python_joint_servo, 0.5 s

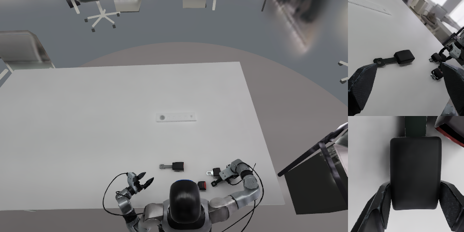R joints -53 -73 78 23 -6 -22 51, 243 -297 19, 0 2 -100, 90 44 1, 51. L joints 11 25 49 -32 -31 65 -75, 201 198 149, 68 -71 -20, -54 -66 52, 77. Camera -91 28 1240, 53 2 -85, -1 -100 -3
right.servo_j([-0.917, -1.279, 1.369, 0.407, -0.099, -0.386, 0.884])
right.gripper.move(0.051)
left.servo_j([0.198, 0.443, 0.863, -0.565, -0.548, 1.134, -1.304])
left.gripper.move(0.077)

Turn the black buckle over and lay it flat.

right.servo_j([-0.981, -1.451, 1.326, 0.226, -0.018, -0.442, 0.974])
right.gripper.move(0.028)
left.servo_j([0.097, 0.431, 0.644, -0.457, -0.571, 1.247, -1.304])
left.gripper.move(0.076)
